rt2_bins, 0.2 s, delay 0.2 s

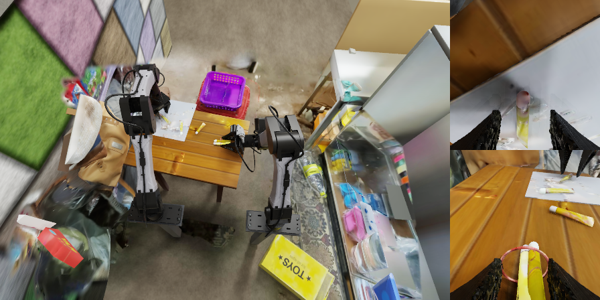R 335 -10 17, 1 97 -25, 100 -1 1, 41. L 461 294 18, -9 -8 -99, 77 -64 -2, 44. Camera -189 -34 949, 46 1 -89, 8 -100 2

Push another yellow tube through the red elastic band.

0 128 128 128 128 128 128 163 128 128 124 129 128 128 134
